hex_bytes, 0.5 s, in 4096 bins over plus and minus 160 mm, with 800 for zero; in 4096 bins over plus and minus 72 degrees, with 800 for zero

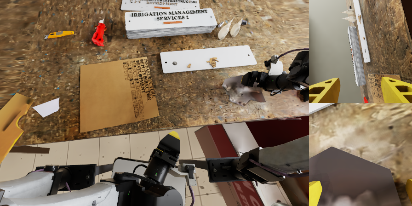R 472 545 318, -4 88 47, 98 13 -16, 94. L 65 445 58, 45 24 86, -13 97 -21, 46. Camera 564, 2 93 37, 100 -2 0

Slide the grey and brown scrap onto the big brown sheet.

78F5E88278427ED75F00280080080080080080084D
